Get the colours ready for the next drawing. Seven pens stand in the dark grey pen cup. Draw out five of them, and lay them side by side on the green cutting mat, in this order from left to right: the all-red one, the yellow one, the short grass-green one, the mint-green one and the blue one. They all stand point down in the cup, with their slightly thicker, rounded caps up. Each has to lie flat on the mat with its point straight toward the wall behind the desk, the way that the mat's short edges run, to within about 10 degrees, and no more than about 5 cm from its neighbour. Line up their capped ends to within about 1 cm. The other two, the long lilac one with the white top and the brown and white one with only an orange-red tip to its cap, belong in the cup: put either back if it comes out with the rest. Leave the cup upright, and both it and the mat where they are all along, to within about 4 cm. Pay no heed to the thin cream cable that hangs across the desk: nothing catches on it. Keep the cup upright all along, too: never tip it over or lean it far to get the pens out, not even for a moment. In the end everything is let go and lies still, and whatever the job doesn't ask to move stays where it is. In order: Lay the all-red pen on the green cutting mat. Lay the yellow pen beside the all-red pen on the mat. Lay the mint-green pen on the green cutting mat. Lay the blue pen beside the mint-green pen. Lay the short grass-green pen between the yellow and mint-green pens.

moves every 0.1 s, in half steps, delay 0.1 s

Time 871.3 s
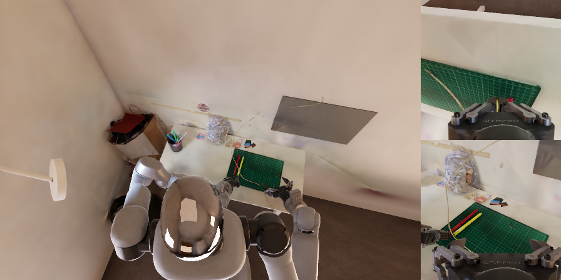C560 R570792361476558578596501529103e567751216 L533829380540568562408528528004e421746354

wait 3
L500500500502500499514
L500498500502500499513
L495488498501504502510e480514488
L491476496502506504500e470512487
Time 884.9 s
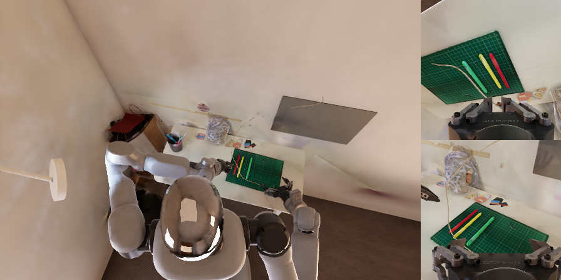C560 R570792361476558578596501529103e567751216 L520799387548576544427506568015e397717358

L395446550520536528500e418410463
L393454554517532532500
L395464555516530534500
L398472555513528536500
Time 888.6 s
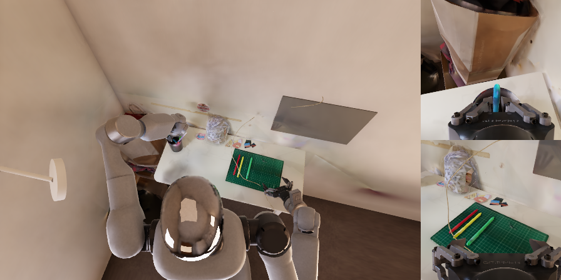C560 R570792361476558578596501529103e567751216 L434810433474592530545484588015e413674360

L498502501501502502485
L500502500500502500492e493504499
Le490504499
hold
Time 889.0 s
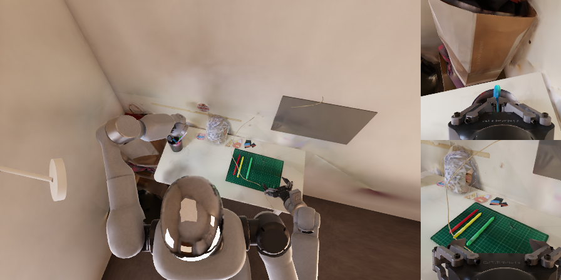C560 R570792361476558578596501529103e567751216 L434810434474592530546484587005e413675361

hold
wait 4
L499486498
L499472498
L484446509
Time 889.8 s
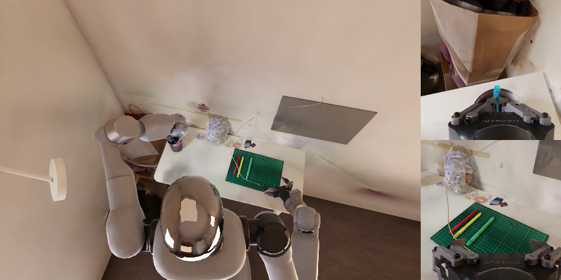C560 R570792361476558578596501529103e567751216 L434808433474592530546485587005e411673359

L469432514
L451418520
L448414517
L452408517
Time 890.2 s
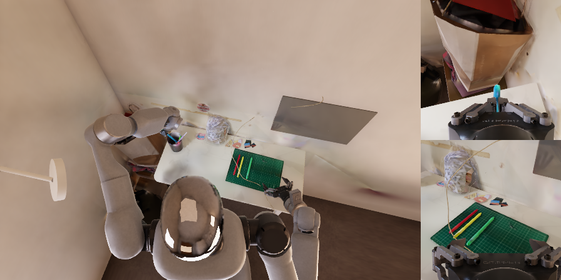C560 R570792361476558578596501529103e567751216 L426793435474592529546485587005e406664354

L458408516
L478418510504498498496
L491428505504496495496e497454470
L532436487507488483496e485458465
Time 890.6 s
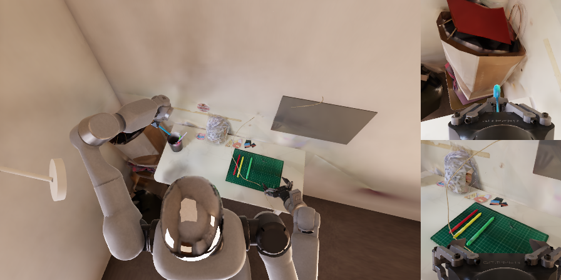C560 R570792361476558578596501529103e567751216 L421778436475592530544483588005e401656347

L558436482511482474496
L582456471512478464496
L589474467512476459496
L593492458509476459496
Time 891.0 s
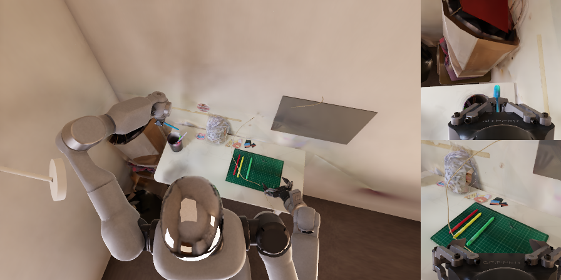C560 R570792361476558578596501529103e567751216 L435769431492594535523468592005e394653341

L599498460508476459496
L601510456505476459496
L601516456502476458496e470530498
L600520454500478459496e481528503
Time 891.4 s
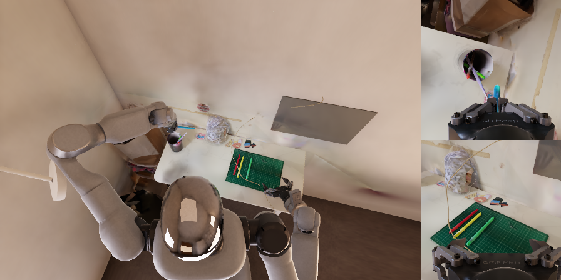C560 R570792361476558578596501529103e567751216 L452769425511591539497461592005e384659339

L598520458500480462496
L594528456496480463496
L593528458494480464496e501536522
L598530458492478464496e514532529
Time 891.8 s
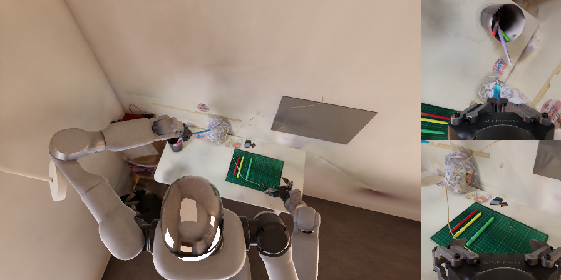C560 R570792361476558578596501529103e567751216 L475775415532585541468469589005e381669342

L596534459491478466496
L604542453488478466496
L611544453485476465496
L613550452482474467496
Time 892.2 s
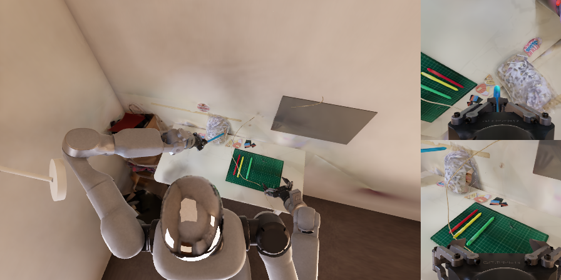C560 R570792361476558578596501529103e567751216 L493782408544579541448485584005e384678349

L611552453480474468496
L609556454478472471496
L606558461478470476496
L609560461475470479496
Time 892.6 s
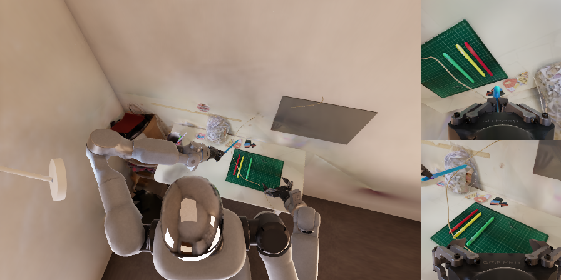C560 R570792361476558578596501529103e567751216 L516794398553575539432511572005e395696358

L604564461473468480496e578610526
L596564468474466485496e581612515
L593570465471466488496
L583564477476468493496
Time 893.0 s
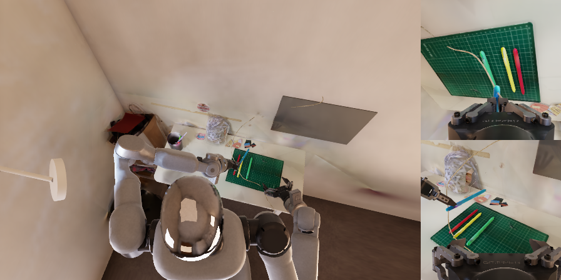C560 R570792361476558578596501529103e567751216 L537808388554576537420533551005e412717363

L570566482478470498496
L552560490484476500496e561578483
L539556492488484500496e547572477
L522550499494490501496
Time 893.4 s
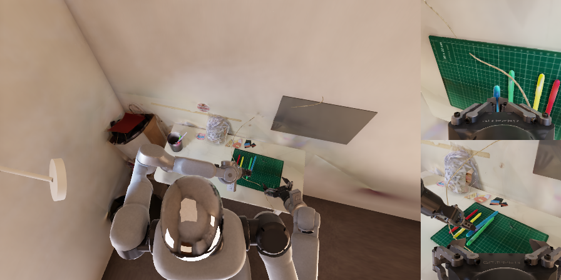C560 R570792361476558578596501529103e567751216 L552822382549580534413541529005e428733361

L517540502
L507526505
L501518502e499532485
L498506505e495526487
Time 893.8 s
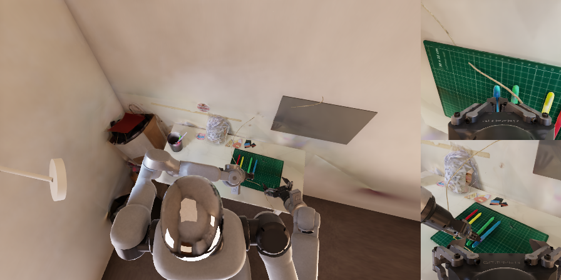C560 R570792361476558578596501529103e567751216 L555828381548580534413541528005e432739358

L497504504
L498498508
L499498507
L498498505
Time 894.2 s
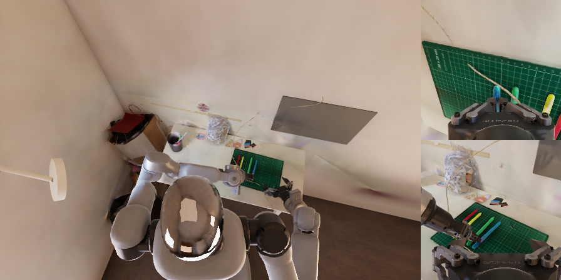C560 R570792361476558578596501529103e567751216 L554828381548581534413541527005e431742357

L498498505
L500498504
L500498504
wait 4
L500498500500498500514
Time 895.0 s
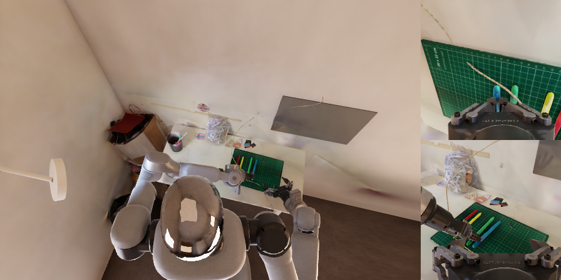C560 R570792361476558578596501529103e567751216 L554828381548581534413541527005e431741357

L500498500500498500512
L495486498497498499510
L487476498496496497500e477510495
L468450504489488497500e458506493
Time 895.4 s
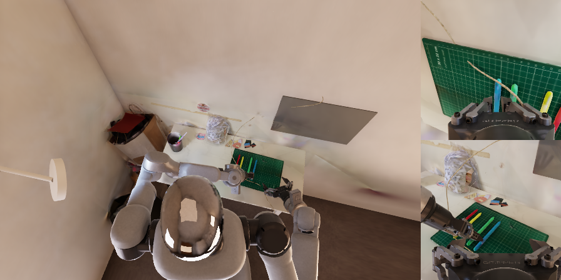C560 R570792361476558578596501529103e567751216 L553825382548581535412541525016e428741357

L454432500481480494500
L444418510476472490500
L433418516472466490500
L423424526470464491500
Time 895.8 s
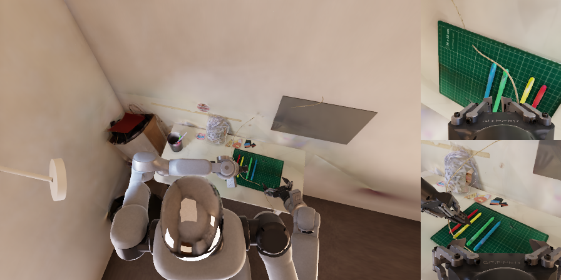C560 R570792361476558578596501529103e567751216 L540812384545585529412547499016e417740356

L422426529469464489500
L418436533469462489500
L416440534470462491500
L413446536470462491500
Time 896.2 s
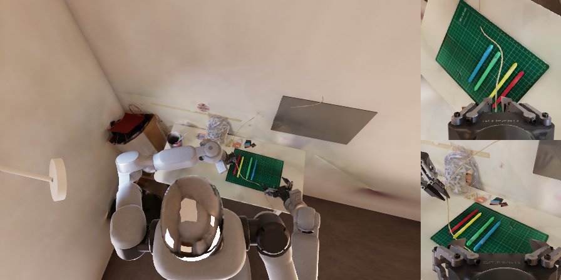C560 R570792361476558578596501529103e567751216 L523799391543588521420548464016e403738353

L410450540470462491500
L407456542468462492500
L406460544468460492500e441466484
L401464549468460492500e441460484
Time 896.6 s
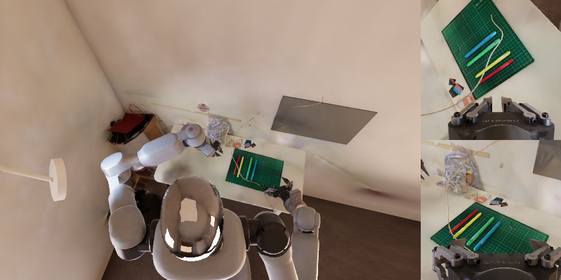C560 R570792361476558578596501529103e567751216 L507790397544589513434542438016e393735350

L401470552470462491500
L400478550468460492496
L400482550468460492500
L398486551468460492500e462464484
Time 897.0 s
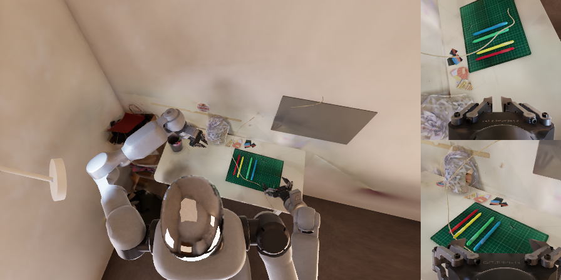C560 R570792361476558578596501529103e567751216 L485783407548588505460526412013e382729346

L396490552468460492500e464458488
L391498555467460493500
L393508551467460493500
L395514555467458493500
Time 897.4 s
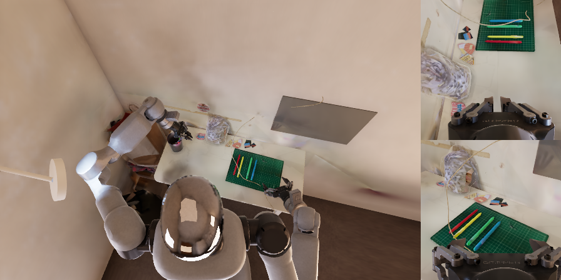C560 R570792361476558578596501529103e567751216 L464782417552585498487506401013e377723344

L397516554467458490500e496472505
L404528550468460492500e501472511
L402540551470462496500
L431546537474468494500
